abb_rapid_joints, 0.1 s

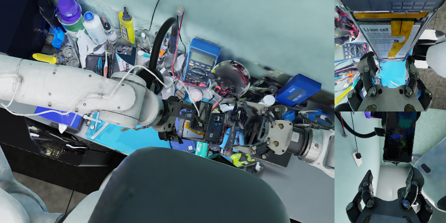R joints -6 -9 -5 -117 140 46 28, 308 -107 330, 1 100 -5, -99 0 -12, 96. L joints -9 -44 14 -127 13 -5 -44, 293 8 197, 8 -54 -84, -100 -6 -5, 79. Camera 174 16 1004, 17 5 -98, 29 -96 0
T_ROB_R: MoveAbsJ [-6.4,-9.2,-5.4,-116.9,139.6,46.1,28.3], vmax, fine, tool0;
T_ROB_R: g_MoveTo 95.6;
T_ROB_L: MoveAbsJ [-9.3,-44.2,14.5,-126.5,12.9,-4.8,-43.6], vmax, fine, tool0;
T_ROB_L: g_MoveTo 79.5;

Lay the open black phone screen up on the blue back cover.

T_ROB_R: g_MoveTo 96.6;
T_ROB_L: MoveAbsJ [-8.4,-41.4,11.2,-124.4,15.1,-11.6,-33.8], vmax, fine, tool0;
T_ROB_L: g_MoveTo 55.3;
